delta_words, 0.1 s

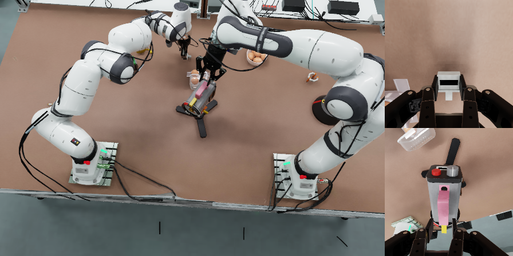R 66 947 585, -27 88 -40, 84 1 -54, 36. L -29 1233 938, 3 100 -2, 8 2 100, 36. Camera 1276, 1 93 36, 100 -1 0

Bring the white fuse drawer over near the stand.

R right 0 open 1 L right 3 down 26 away 9 tipaway 1 ccw 1 tipleft 1 close 35
